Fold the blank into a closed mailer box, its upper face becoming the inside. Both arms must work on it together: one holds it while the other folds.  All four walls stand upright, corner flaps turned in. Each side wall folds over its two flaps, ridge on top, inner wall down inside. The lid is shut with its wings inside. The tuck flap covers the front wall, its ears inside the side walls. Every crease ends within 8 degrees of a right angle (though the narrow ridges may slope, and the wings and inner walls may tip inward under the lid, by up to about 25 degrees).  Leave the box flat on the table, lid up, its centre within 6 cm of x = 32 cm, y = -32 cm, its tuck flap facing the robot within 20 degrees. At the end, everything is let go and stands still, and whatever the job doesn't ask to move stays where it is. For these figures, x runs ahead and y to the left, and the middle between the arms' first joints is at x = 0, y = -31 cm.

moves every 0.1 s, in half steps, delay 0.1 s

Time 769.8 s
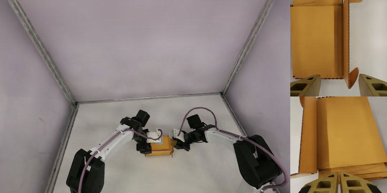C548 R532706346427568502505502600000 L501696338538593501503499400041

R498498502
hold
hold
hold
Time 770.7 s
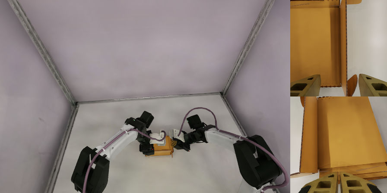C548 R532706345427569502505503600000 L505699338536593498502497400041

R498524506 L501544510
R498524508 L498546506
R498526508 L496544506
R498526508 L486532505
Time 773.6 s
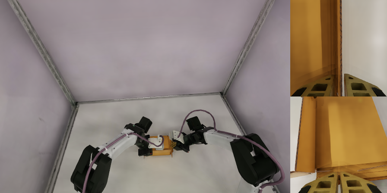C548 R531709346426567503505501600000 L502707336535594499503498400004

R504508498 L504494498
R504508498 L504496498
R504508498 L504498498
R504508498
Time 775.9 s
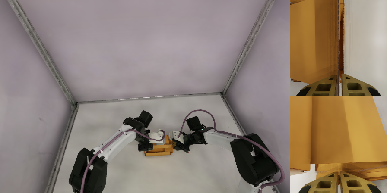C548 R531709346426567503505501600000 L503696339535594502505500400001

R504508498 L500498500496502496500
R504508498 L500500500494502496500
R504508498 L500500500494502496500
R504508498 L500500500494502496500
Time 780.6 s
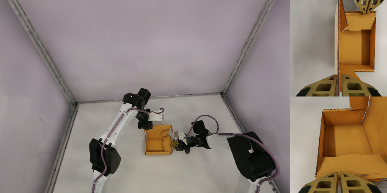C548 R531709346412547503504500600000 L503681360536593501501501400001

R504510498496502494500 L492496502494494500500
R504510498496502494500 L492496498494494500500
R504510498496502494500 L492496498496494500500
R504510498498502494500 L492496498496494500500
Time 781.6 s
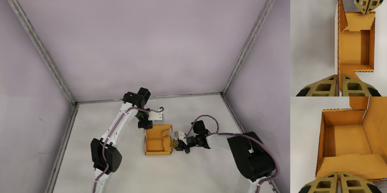C548 R531709346412547503504500600000 L503681360536593500501499400001

R504510498496502494500 L498496502
R504510498496502494500 L498496502
R504510498496502494500 L498498504
R504510498496502494500 L500498504
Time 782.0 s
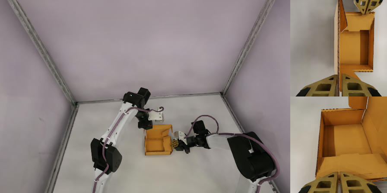C548 R531709346412547504504500600000 L503681360536593499503498400001

R504508498496502494500
R504508498496502494500
R504508498496502494500
R504508498496502494500
R504504498496502494500
R502498498496502496500
R502492498496502494500
R500486498498502494500
R502476498498502494500
R504468496498502494500
R508454492
R511438487
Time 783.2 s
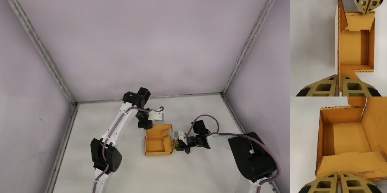C548 R531709346413550504506501600000 L503681360536593499503498400001

R507438486498508500530
R503438490502514502530
R496440494504522504520 L492504498
R492440500506526504500 L490506495
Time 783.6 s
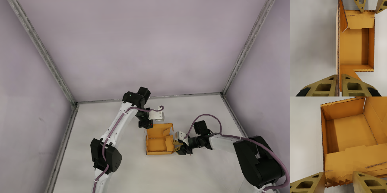C548 R535709343418557507513506599030 L504680361538592500503499400001

R485434509512530507500 L490506495
R479426513516530507500 L490506495
R479424517518532507500 L490506495
R481422519518534507500 L490506495
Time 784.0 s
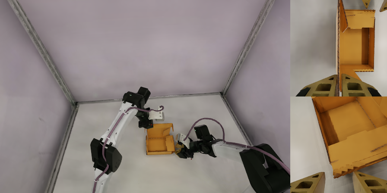C548 R537710341425564518530509595030 L504680361539592500503499400001

R481424519518534509500 L490506495
R481426519518534509500 L492504496
R481426519518534509500 L494502498
R481426521518534509500 L496500500
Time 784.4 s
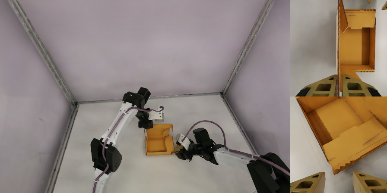C548 R537709340434569531548506588030 L504681361537593500503499400001

R481426521517534511530 L498498498
R479428521517534513530
R475432523513538517516
R471432524511540521500
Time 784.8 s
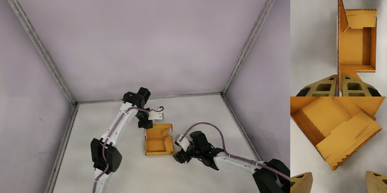C548 R538708340445573541563503578059 L503681361537593500503499400001

R468432528509544525500
R466432528509544527500
R464432530508546528500
R462432530508546528500
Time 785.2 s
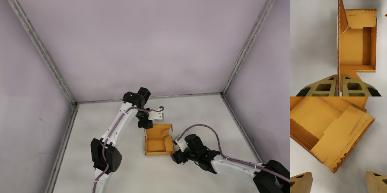C548 R537709340456575549578505562060 L503681361537593500503499400001

R462432532508546528500
R460434536506548530500
R458438536504548528500
R460442530502548528500
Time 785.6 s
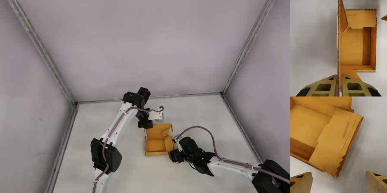C548 R536709341466575557590508542060 L503681361537593500503499400001

R463448524501546526500
R467452520499546526500
R467454520497548524500
R467456518497548524500
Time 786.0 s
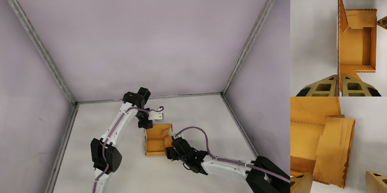C548 R534708343477575562597513520060 L503681361536593500503499400001

R471456516501534522500
R477456511503520518500
R479462511505510520500
R473466515507504524500
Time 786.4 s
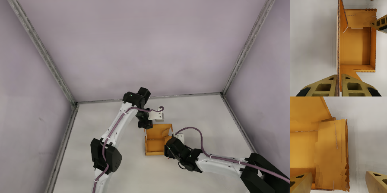C548 R533709343486577562599516503060 L503681361536593500503499400001

R471470518506500528500
R469472518508498530500
R469470516508496528500
R465466516509496527500
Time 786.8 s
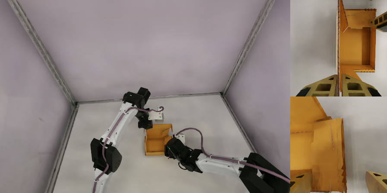C548 R534710343486577563598517500060 L503681361536593500503499400001

R461460516509496525500
R463460514509494525500
R463460514507494524500
R463458514507494524500
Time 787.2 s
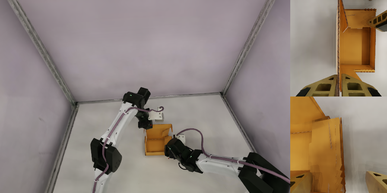C548 R534710344485576563598519500060 L503681361536593500503499400001

R469460512507496520500
R475464513507498516500
R481466511507498512500
R487470509508500508500
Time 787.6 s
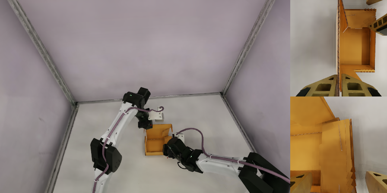C548 R531709344479575563597526502060 L503681361536593500503499400001

R491474510506500506500
R496484506
R498492504
hold
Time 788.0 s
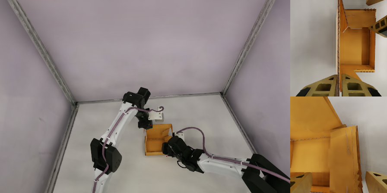C548 R529706345476573564596529503060 L503681361536593500503499400001

hold
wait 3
R512500505496500502500
R522500509492500506500
R520508509491500510500
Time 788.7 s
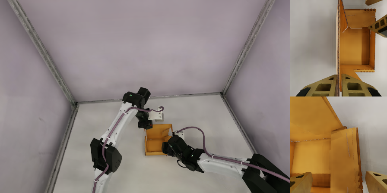C548 R530705346476572565595530502060 L503681361536593500503499400001

R510522499493496510500
R499536488496494508500
R497548484496494508500
R499548486494496508496
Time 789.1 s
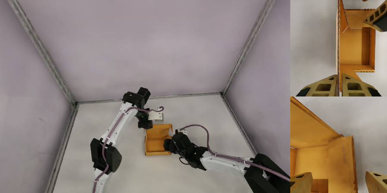C548 R531704348472571564593536501060 L503681361536593500503499400001

R497542488494496508500
R491542487494498508488
R487546485492498508490
R489550483490498503489
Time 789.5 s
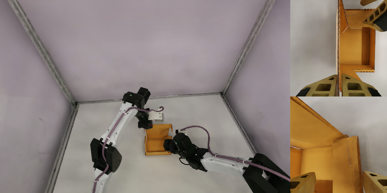C548 R530704349467568565591542502049 L503681361536593500503499400001

R489550479490496499494
R493548480490496497500
R497546480492496496500
R499548480491496483500
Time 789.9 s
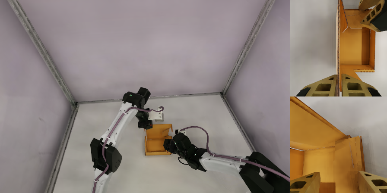C548 R529705350465567565589545501041 L503681361536593500503499400001

R499548478492496472500
R499550478492496460500
R503548482493498452500
R515550483493500444494
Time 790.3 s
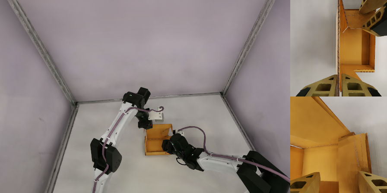C548 R526706349468569565591540502041 L503681361536593500503499400001

R525556481491500439494
R529560478491500437495
R533560478491500435500
R535558478491500441493
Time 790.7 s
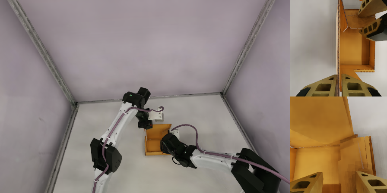C548 R525707350481573566597524502035 L503681361536593500503499400001

R537556478491500445494
R541550478492500458490
R539548478492500466493
R537544478492498472489
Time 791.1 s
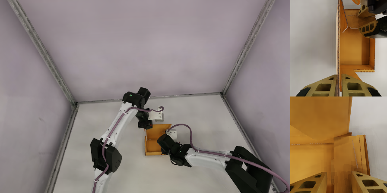C548 R526709350492575565599510501024 L503681361536593500503499400001

R537544478491498473492
R537544478491498475491
R539544478491498475495
R539544476491498475495
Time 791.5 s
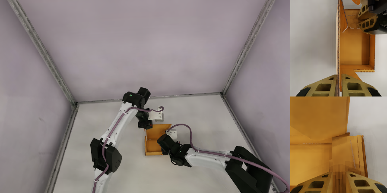C548 R527709350493575566600508502011 L503681361536593500503499400001

R539544476491498475500
R539542476491500477500
R537542478491500477500
R537542478491500477500
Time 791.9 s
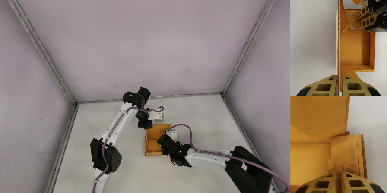C548 R527709349493575565600507503004 L503681361536593500503499400001

R537542478491500477500
R537542478491500477500
R533538480493500480500
R525530483493500486500
R521528485493500488500
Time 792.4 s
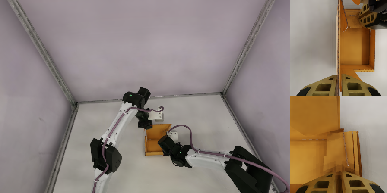C548 R529710349496576565600503502004 L503681361536593500503499400001

R515526485493500490500
R511522487492498494500
R509522486492498494500
R507522486492498496500
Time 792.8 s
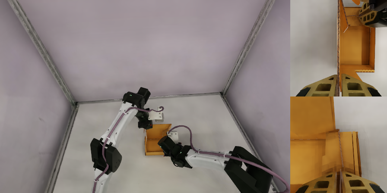C548 R530711349498575566600501502004 L503681361536593500503499400001

R505520488492498496500
R505520488492498496500
R505520488492498498500
R503518488492498498500
R503518488492498498500
R503518488492498498500
R503518488492498498500
R503518488492498498500
R503518488492498498500
R503518488492498498500
R503512490492498498509
R502506494492498498509
R503500490492498498507
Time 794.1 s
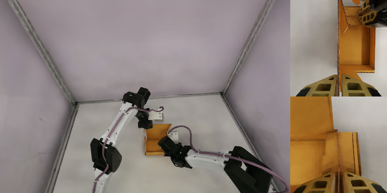C548 R531711349499575566600500502009 L503681361536593500503499400001

R503492488492498498500
R503482480492498498500
R502474472492498498500
R506468464492498500500
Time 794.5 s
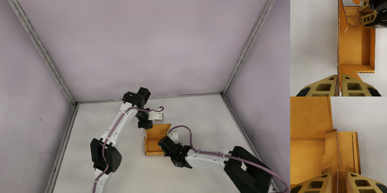C548 R532711348500576565600498502014 L503681361536593500503499400001

R506462460
R500460470497500516527
R493460484502500528527
R484458497504500540514
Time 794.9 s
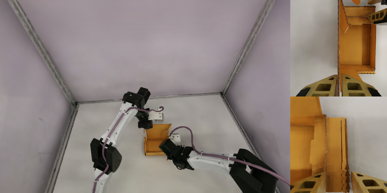C548 R536711343504579561600493502033 L503681361536593500503499400001

R476458505505500548500
R473458511505500552500
R469456514507500554500
R467452520509498557524
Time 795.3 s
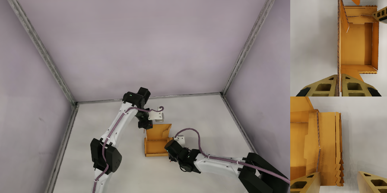C548 R538712340496580560600504501040 L503681361537593500503499400001

R467450526509498557524
R462444530511498559513
R456440534513496561500
R456436538515496561500
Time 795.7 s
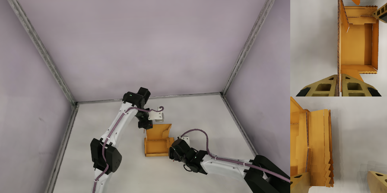C548 R540713340486581557598518498064 L503681361537593500503499400001

R458432542517496561500
R456428540517496553500
R456426536520496543500
R456434536522498535500
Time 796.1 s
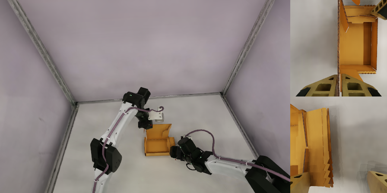C548 R541714341475580555595531497064 L503681361536593500503499400001

R456442536522498531500
R458442536522498529500
R460448536520498529500
R460454536521498527500
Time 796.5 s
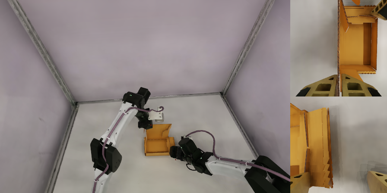C548 R540714341473578556594534497064 L503681361536593500503499400001

R462458536519498525500
R466464534517498525500
R468470532515500523500
R472476531515500521500
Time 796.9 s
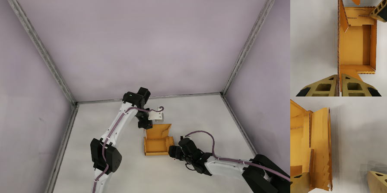C548 R538715342469576557593538499064 L503681361536593500503499400001

R479476527513502517500
R483476523511502515500
R487476521509502513500
R487474521509502513500
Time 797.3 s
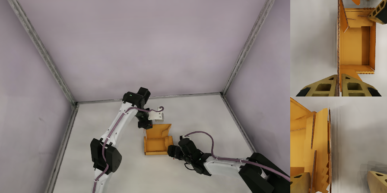C548 R537715343467574559591541500064 L503681361536593500503499400001

R487474519509502513500
R487474519509502513500
R487476519509502513500
R487476517507500510500
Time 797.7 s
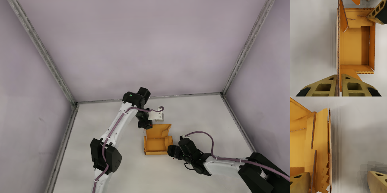C548 R537715343467573559591541500064 L503681361536593500503499400001

R487476515508500508500
R487476511508498508500
R485476511508498508500
R487478509508498506500
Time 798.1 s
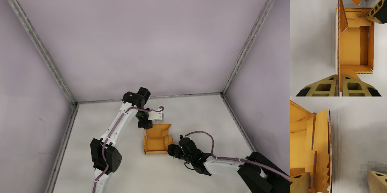C548 R537714344466572560591542500064 L503681361536593500503499400001

R490482507506498506500
R492484506
R494488504
R496488504
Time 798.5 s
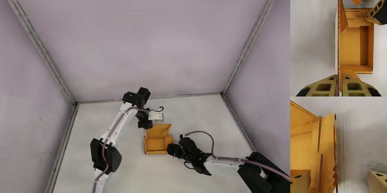C548 R536713345465571561590544501064 L503681361536593500503499400001

R498490504
R498490504
R498490504
R498490504
R500492504
R500496502
